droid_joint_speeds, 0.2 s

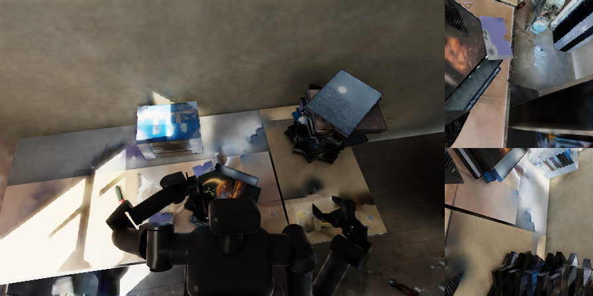R joints 34 -8 -60 -137 -4 41 75, 264 -450 306, 75 30 -59, 36 -93 -2, 103. L joints -25 49 -50 -119 -13 -25 -84, 186 49 218, -39 -43 -81, -28 90 -34, 94. Camera -101 36 1538, 46 -1 -89, 1 -100 1

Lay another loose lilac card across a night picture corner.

[0.00, 0.00, 0.00, 0.00, 0.00, 0.00, 0.00, 0.00, 0.94, 0.15, 0.99, 0.32, 0.29, 0.03, 0.11, 0.09]
